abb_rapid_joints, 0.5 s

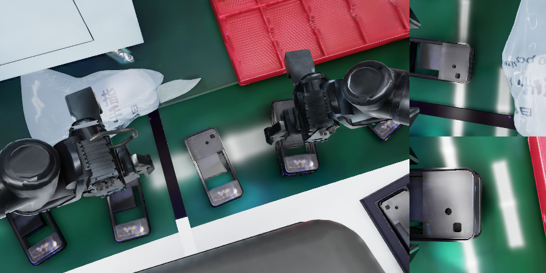R joints -39 -53 75 -91 -127 36 -58, 337 -252 34, 0 0 -100, -14 -99 0, 91. L joints -64 44 -101 -108 147 11 69, 327 113 113, 0 0 -100, 11 -99 0, 92. Camera 145 0 907, 27 -8 -96, -27 -96 0
T_ROB_R: MoveAbsJ [-39.3,-52.7,74.8,-91.2,-126.6,36.1,-57.6], vmax, fine, tool0;
T_ROB_R: g_MoveTo 91.4;
T_ROB_L: MoveAbsJ [-64.1,43.8,-101.0,-108.5,146.6,10.7,69.1], vmax, fine, tool0;
T_ROB_L: g_MoveTo 91.6;

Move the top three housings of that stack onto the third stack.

T_ROB_R: MoveAbsJ [-39.8,-53.2,74.6,-91.9,-127.5,36.4,-58.4], vmax, fine, tool0;
T_ROB_R: g_MoveTo 50.8;
T_ROB_L: g_MoveTo 91.9;
